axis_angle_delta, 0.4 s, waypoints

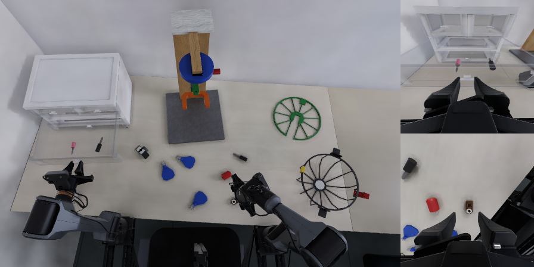R 139 -172 75, 2 2 -100, -89 -46 -3, 48. L 222 489 110, 92 10 -39, 11 -99 0, 29. Camera -6 -3 1088, 37 0 -93, 6 -100 2

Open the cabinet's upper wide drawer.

right position: -0.5 -0.4 -0.2; rotation: -0.82 0.55 0.12 1.8; gripper: 4.8
left position: -0.3 -0.1 -0.1; rotation: 0.06 0.92 0.39 1.3; gripper: 0.0
